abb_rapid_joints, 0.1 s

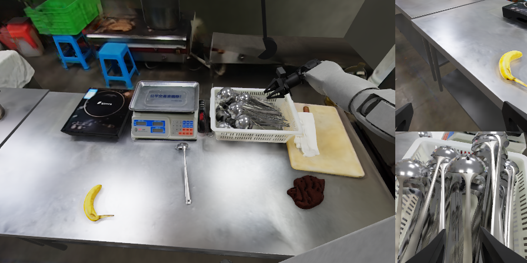R joints 1 -66 -5 42 -33 21 85, 441 -777 197, 54 62 -58, 78 -62 7, 35. L joints -31 4 3 -125 4 26 0, 447 245 174, 93 0 -37, 0 -100 0, 89. Torso joints -222. Base. Head -47 50. Camera 184 -5 793, 44 -48 -76, -73 -68 1
T_ROB_R: MoveAbsJ [1.2,-65.7,-5.2,42.4,-33.4,20.6,85.0], vmax, fine, tool0;
T_ROB_R: g_MoveTo 34.8;
T_ROB_L: MoveAbsJ [-30.7,3.7,2.5,-125.1,4.3,26.0,0.2], vmax, fine, tool0;
T_ROB_L: g_MoveTo 89.2;
Set_torso [-222.3];
Set_base [0.0,0.0,0.0];
Set_head [-46.7,50.0];

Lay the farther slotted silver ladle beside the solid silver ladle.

T_ROB_R: MoveAbsJ [-4.9,-64.1,-0.8,37.8,-32.0,22.2,87.0], vmax, fine, tool0;
T_ROB_R: g_MoveTo 29.5;
Set_base [-0.2,-0.1,0.0];
